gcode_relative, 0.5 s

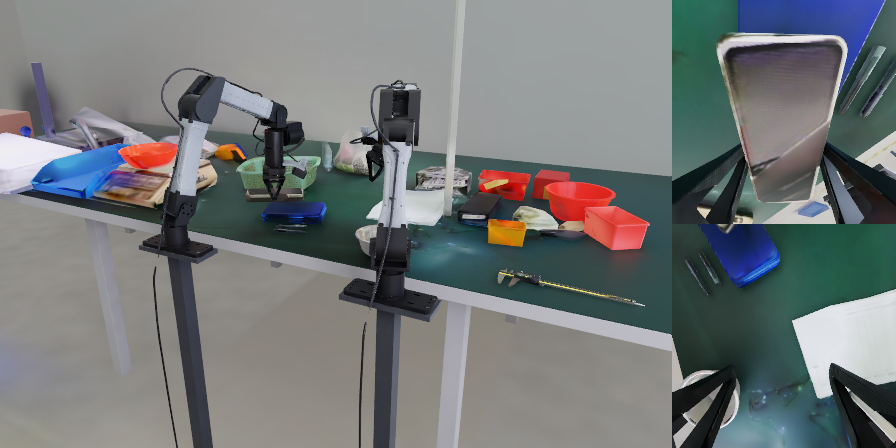R 411 -114 163, 5 36 -93, 99 -17 -1, 97. L 329 211 83, -3 2 -100, -84 -54 2, 73. Camera -938 -675 559, 83 44 -36, 46 -89 -1

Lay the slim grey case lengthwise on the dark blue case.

T1 G91 G1 X0.0 Y0.0 Z0.0 A0.0 B0.0 C0.0 S98.0
T2 G91 G1 X16.4 Y-33.2 Z-10.8 A-0.2 B0.2 C-7.0 S32.3
